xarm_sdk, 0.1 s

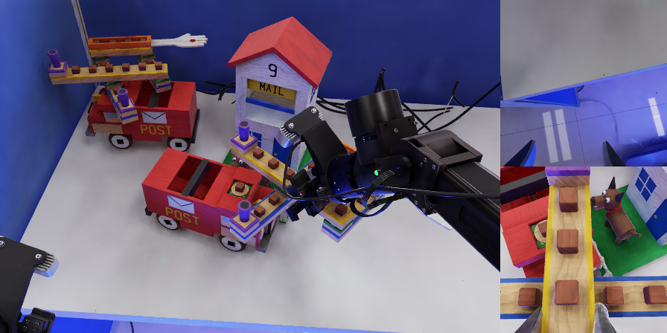R 432 -105 205, 49 48 -72, 69 -72 -1, 31. L 254 262 151, 58 -1 -82, -26 -95 -17, 44. Camera 8 -6 701, 68 -4 -73, -2 -100 3
right.set_servo_cartesian([432.4, -105.2, 204.7, -179.2, -43.7, 43.3])
right.set_gripper_position(309)
left.set_servo_cartesian([253.7, 262.3, 151.3, -167.9, -33.4, -22.3])
left.set_gripper_position(442)

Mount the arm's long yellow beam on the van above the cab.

right.set_servo_cartesian([427.5, -70.9, 213.5, -179.7, -44.7, 58.0])
right.set_gripper_position(0)
left.set_servo_cartesian([253.7, 262.3, 151.5, -167.9, -33.4, -22.3])
left.set_gripper_position(444)
